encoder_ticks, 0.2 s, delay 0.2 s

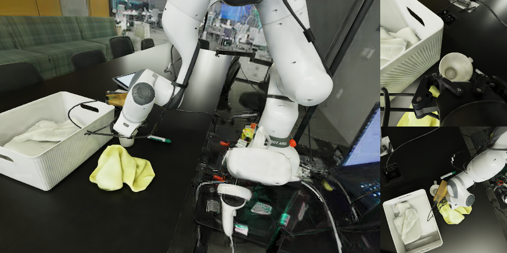R joints 15 34 -5 -123 -93 153 -39, 581 49 76, 45 -42 -79, -68 -74 0, 88. Camera 170 660 575, 18 -83 -53, -95 -29 14
2217,2435,1992,648,987,3783,1606,88

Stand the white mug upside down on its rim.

2215,2436,1993,650,989,3789,1602,88
